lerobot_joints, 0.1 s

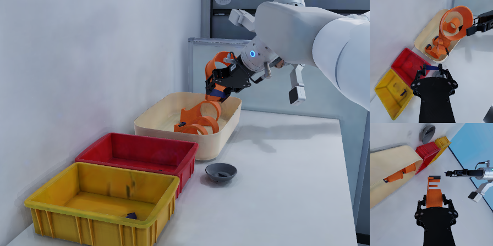R joints 60 70 -79 -91 -72 -10 -29, 534 -195 217, 61 77 -18, -53 57 62, 53. L joints -79 32 80 -98 -78 48 18, 545 -33 214, 60 -48 -64, -75 -63 -22, 40. Camera 339 814 453, 30 -89 -35, -95 -32 0
{"right_j1.pos": 60.3, "right_j2.pos": 69.7, "right_j3.pos": -79.1, "right_j4.pos": -90.6, "right_j5.pos": -72.0, "right_j6.pos": -9.8, "right_j7.pos": -29.4, "right_grip.pos": 76, "left_j1.pos": -79.3, "left_j2.pos": 31.7, "left_j3.pos": 79.7, "left_j4.pos": -98.1, "left_j5.pos": -78.0, "left_j6.pos": 48.0, "left_j7.pos": 17.8, "left_grip.pos": 57}

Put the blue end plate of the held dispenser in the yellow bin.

{"right_j1.pos": 60.3, "right_j2.pos": 69.7, "right_j3.pos": -79.1, "right_j4.pos": -90.6, "right_j5.pos": -72.0, "right_j6.pos": -9.8, "right_j7.pos": -29.4, "right_grip.pos": 18, "left_j1.pos": -77.5, "left_j2.pos": 34.5, "left_j3.pos": 79.4, "left_j4.pos": -97.0, "left_j5.pos": -78.5, "left_j6.pos": 46.4, "left_j7.pos": 18.3, "left_grip.pos": 0}
